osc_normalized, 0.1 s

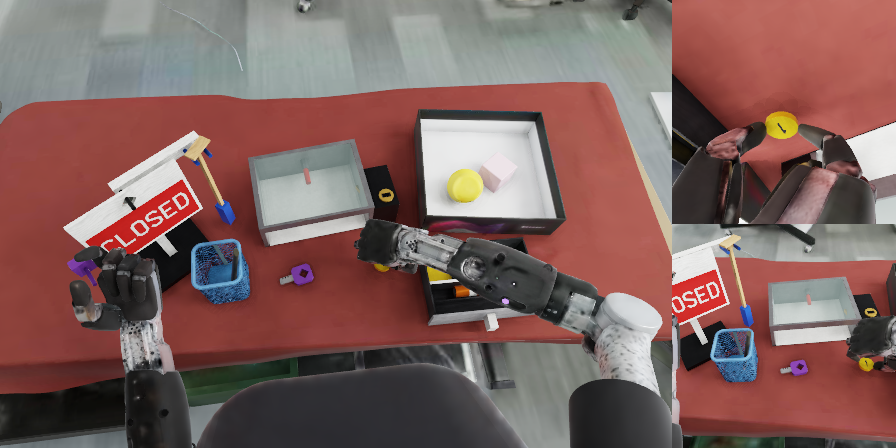R 389 -132 31, 28 -9 -96, 45 89 4, 29, tips 19 9 142, 21 65 145, 4 36 88, -12 31 84, -31 31 83. L 335 271 278, -3 24 97, 100 -8 5, 24, tips 14 20 140, 13 68 145, 15 37 84, 30 31 80, 47 27 75. Camera 98 -6 766, 46 -7 -89, -16 -99 -1

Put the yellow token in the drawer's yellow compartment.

[-0.028, -0.060, 0.083, 0.032, 0.000, -0.034, 0.63, 0.000, 0.000, 0.000, 0.000, 0.000, 0.000, 0.000, 0.000, 0.000, 0.000, 0.000, 0.000, 0.000, 0.000, 0.000, 0.000, 0.000, 0.000, 0.000, 0.000, 0.000, 0.45, 0.000, 0.000, 0.000, 0.000, 0.000, 0.000, 0.000, 0.000, 0.000, 0.000, 0.000, 0.000, 0.000, 0.000, 0.000]
